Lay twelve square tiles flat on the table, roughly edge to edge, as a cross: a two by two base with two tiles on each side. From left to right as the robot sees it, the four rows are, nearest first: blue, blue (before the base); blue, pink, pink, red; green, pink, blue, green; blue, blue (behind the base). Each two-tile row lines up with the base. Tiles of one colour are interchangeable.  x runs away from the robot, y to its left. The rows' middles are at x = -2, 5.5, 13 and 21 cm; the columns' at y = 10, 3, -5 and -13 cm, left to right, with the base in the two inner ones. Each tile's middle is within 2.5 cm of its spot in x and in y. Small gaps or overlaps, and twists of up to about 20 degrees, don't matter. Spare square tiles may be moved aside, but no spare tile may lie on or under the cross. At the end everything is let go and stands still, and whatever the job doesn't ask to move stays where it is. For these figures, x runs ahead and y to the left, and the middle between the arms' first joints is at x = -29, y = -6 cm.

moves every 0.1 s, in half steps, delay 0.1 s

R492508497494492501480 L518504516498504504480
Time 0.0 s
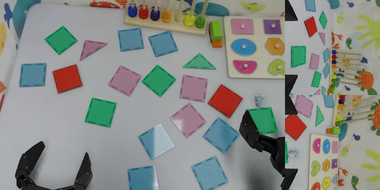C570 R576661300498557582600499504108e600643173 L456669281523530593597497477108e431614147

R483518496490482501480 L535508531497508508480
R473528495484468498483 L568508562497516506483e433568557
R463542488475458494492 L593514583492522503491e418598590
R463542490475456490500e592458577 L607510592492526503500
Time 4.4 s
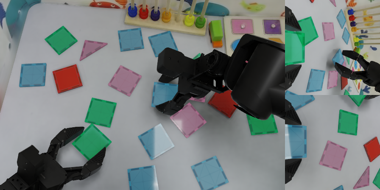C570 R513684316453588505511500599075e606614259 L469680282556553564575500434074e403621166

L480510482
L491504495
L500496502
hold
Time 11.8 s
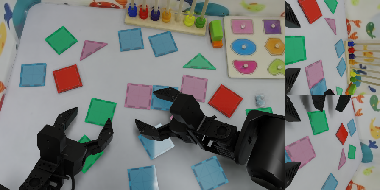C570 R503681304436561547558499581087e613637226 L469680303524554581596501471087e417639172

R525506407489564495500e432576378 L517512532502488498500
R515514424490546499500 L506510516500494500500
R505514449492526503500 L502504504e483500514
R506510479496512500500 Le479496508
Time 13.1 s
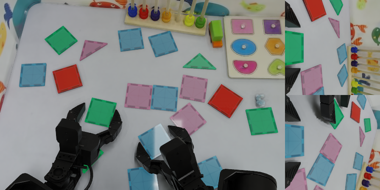C570 R508689288462567564586500551087e603648205 L472688309518553583598500479087e421646178

R502508498500500500494 L500504498500500500493e485496508
R500504498500500500479 L500502498500500500478e483496508
R500502498500500498481 L500502498500502500481
R500492498500500500486 L502490500500500500486
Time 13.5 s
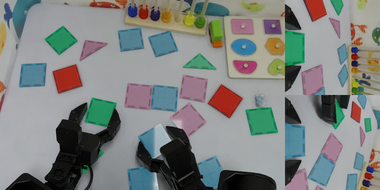C570 R508689288462566565586500550077e603648204 L472689309518553583598500479076e419646179

R500482498500500500492 L500480500498500500491
R504456524500488500483 L503462510500498500482
R505436548500474500483 L506448522502496500482
R520442603506458499483 L516462539502492500482
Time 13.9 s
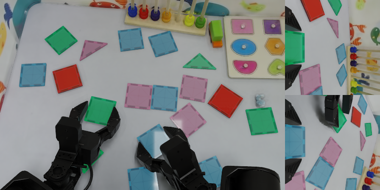C570 R508685288458568559582502557074e605647209 L472685309517554582598500479074e420647180

R520466625506446499490 L519480552502490500490
R534486601508468495490 L517492532e510522539
R525492590506468497490 L517498532502494500490e506520542
R509502553500470498490 L510502523
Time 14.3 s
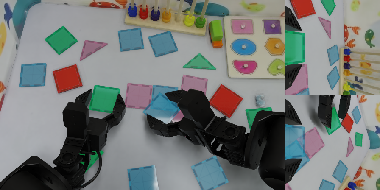C570 R510679306440566544560502580074e613636227 L475681317512553584599500485074e425652187

R529500588504468496490 L519500532500496498490
R510500557502468500490 L510502521
R529506592504466496490 L510500517502498500490
R511508555500470498490 L503504508e484500518
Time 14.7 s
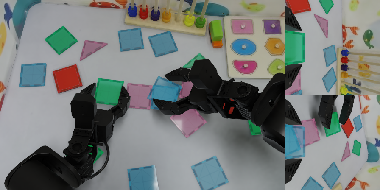C570 R512680319431566528538501592074e614628239 L477682322510553584599500488074e428655193

R525508590504464498490 L505506512500498500490e484502524
R511514571500460500490 L503502508
R521522572502478496490 L502500504
R505512532500490498490
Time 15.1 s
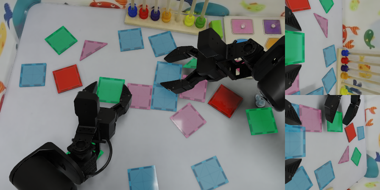C570 R515682333426566510514500599074e608624251 L478683323509553584599500489074e427656196

R501506512
hold
hold
hold
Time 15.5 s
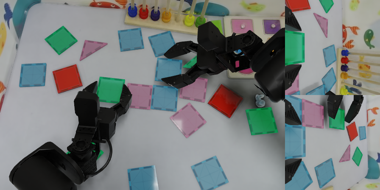C570 R516683336426567508511500599074e605623254 L478683323509553584599500489074e427656196

hold
R498514500 L500514500
R498530498 L500530498
R500530496 L500530496
R500522498 L501524494
